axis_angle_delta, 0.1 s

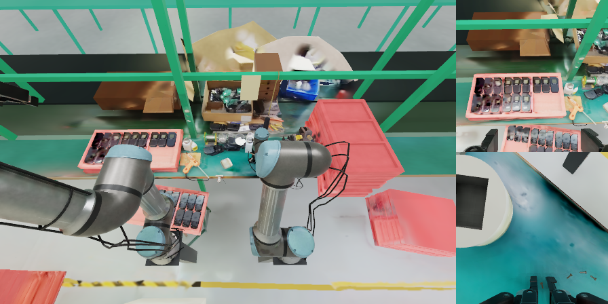R 518 -195 18, 1 0 -100, -64 77 0, 12. L 270 525 785, 49 0 -87, -1 -100 -1, 88. Camera -101 -16 1126, 53 0 -85, -1 -100 -1

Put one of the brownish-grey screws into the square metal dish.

right position: -0.1 0.0 -0.5; rotation: 0.04 0.97 0.25 0.3; gripper: 1.2
